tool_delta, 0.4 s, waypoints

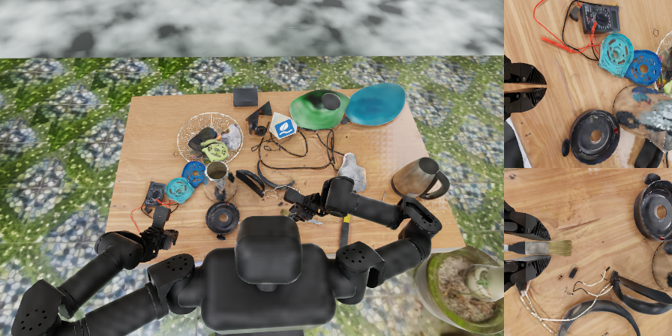R 186 1188 412, -36 92 12, 32 0 95, 23. L -308 1130 308, 12 90 41, 96 0 -29, 4. Camera 1253, 1 88 48, 100 -1 0

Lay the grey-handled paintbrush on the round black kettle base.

R640441548502501498477 L500500500500500500499
